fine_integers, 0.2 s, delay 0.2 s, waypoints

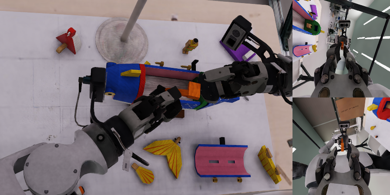R 332 -85 295, -5 100 -6, -21 -7 -97, 32. L 306 -20 295, 53 -84 -5, 22 8 97, 5. Camera 147 199 852, 26 -28 -92, -8 -96 27
33183,-8469,29525,-16304,1383,2056,3203,30635,-1966,29542,15030,6274,2613,524

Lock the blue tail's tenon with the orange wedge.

32977,-7266,29361,-16307,1462,2170,3190,30629,-1969,29534,15037,6283,2620,0
